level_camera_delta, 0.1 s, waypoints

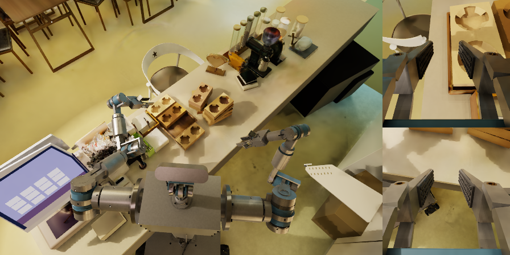R 304 1176 560, -40 87 30, 61 1 79, 38. L -272 1317 936, 46 70 55, 69 11 -71, 39. Camera 1406, 1 87 48, 100 -2 0

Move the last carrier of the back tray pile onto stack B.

R500500499500499500502 L500504498500500500501
